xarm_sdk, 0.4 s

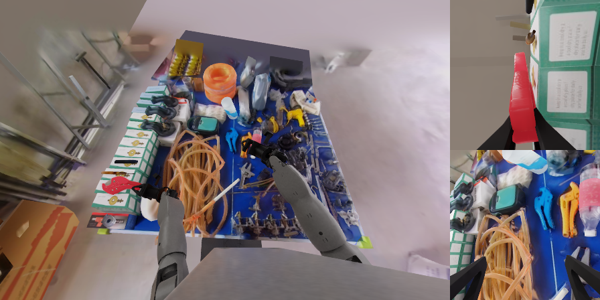R 576 -72 320, 71 35 -61, -6 -84 -55, 89. L 392 547 171, 22 97 -3, -2 -3 -100, 16. Base. Head 0 60. Camera 162 60 997, 50 0 -87, 0 -100 0
right.set_servo_cartesian([576.3, -72.3, 319.9, -138.3, -34.8, -31.0])
right.set_gripper_position(837)
left.set_servo_cartesian([391.6, 547.0, 171.5, -92.0, 0.7, -13.0])
left.set_gripper_position(155)
base.move(0.0, 0.0, 0.0)
head.move(0.0, 60.5)

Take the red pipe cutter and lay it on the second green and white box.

right.set_servo_cartesian([576.3, -72.5, 319.8, -138.4, -34.8, -31.0])
right.set_gripper_position(848)
left.set_servo_cartesian([394.6, 543.6, 179.7, -90.9, 0.8, -12.4])
left.set_gripper_position(0)
